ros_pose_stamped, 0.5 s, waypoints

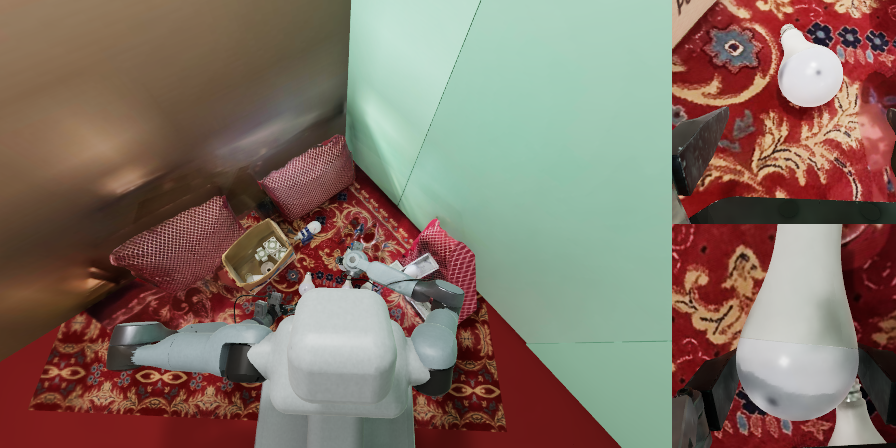R 409 -20 78, 23 13 -96, -24 -95 -19, 69. L 219 224 153, 56 -34 -75, -25 -94 24, 100. Camera 22 9 1464, 40 2 -92, 4 -100 0
right_pose: {position: {x: 0.4091, y: -0.0196, z: 0.0778}, orientation: {x: -0.982, y: 0.132, z: -0.108, w: 0.080}}
right_gripper: {position: 0.0689}
left_pose: {position: {x: 0.2192, y: 0.2242, z: 0.1527}, orientation: {x: 0.933, y: -0.079, z: 0.314, w: 0.156}}
left_gripper: {position: 0.1002}

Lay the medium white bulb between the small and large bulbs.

right_pose: {position: {x: 0.3269, y: 0.0396, z: 0.0659}, orientation: {x: -0.990, y: -0.038, z: -0.094, w: 0.098}}
right_gripper: {position: 0.0275}
left_pose: {position: {x: 0.2193, y: 0.2242, z: 0.1528}, orientation: {x: 0.933, y: -0.078, z: 0.315, w: 0.156}}
left_gripper: {position: 0.1012}
